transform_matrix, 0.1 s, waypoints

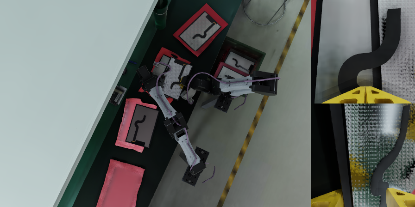R 259 -184 25, 69 -1 -73, 73 2 69, 34. L 400 -161 25, -14 -56 -82, -98 -1 18, 0. Camera 291 136 1486, 4 -9 -99, -91 -42 0
right matrix: -0.008 0.727 0.687 0.259 1.000 0.021 -0.010 -0.184 -0.022 0.687 -0.727 0.025; gripper: 0.034
left matrix: 0.107 -0.984 -0.139 0.400 -0.829 -0.011 -0.560 -0.161 0.549 0.175 -0.817 0.025; gripper: 0.000

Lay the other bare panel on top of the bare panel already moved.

right matrix: -0.013 0.616 0.788 0.274 1.000 0.014 0.006 -0.182 -0.008 0.788 -0.616 0.065; gripper: 0.028
left matrix: 0.120 -0.979 -0.163 0.394 -0.834 -0.010 -0.552 -0.159 0.539 0.202 -0.818 0.021
